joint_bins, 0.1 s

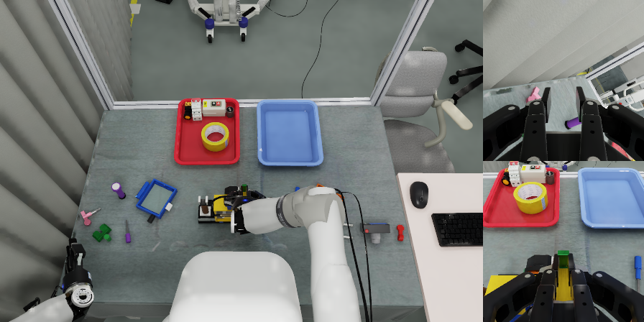R joints -93 1 132 -85 -86 42 -44, 509 -32 179, 79 1 -62, 1 -100 0, 13. L joints -2 75 -60 -103 47 -11 62, 324 499 165, 87 42 -25, 44 -46 77, 31. Camera -14 -23 1292, 49 0 -87, 1 -100 0

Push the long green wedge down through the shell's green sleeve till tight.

129 128 129 129 129 127 128 0 128 128 128 128 128 128 128 89
